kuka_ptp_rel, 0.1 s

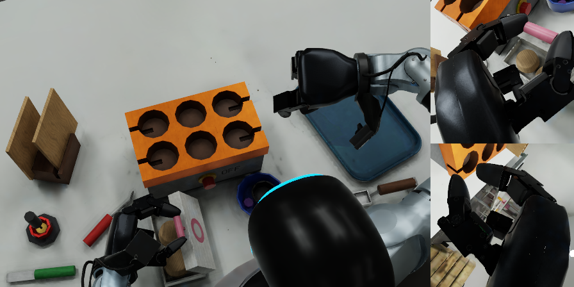R joints -64 -91 59 2 -17 -52 -15, 270 -146 196, 35 20 -91, 8 97 24, 19, tips 13 74 130, 13 96 130, -36 41 63. L joints 19 16 12 -44 4 30 -41, 184 96 111, -13 -93 -34, -99 15 -2, 35, tips 3 -66 131, 3 -106 131, -41 -45 60. Camera -69 135 950, 40 -17 -90, -39 -92 0

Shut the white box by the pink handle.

R: GRIP(23.6)
L: PTP_REL {A1 0.10, A2 1.45, A3 0.68, A4 1.98, A5 1.00, A6 -2.55, A7 0.01}
L: GRIP(21.3)
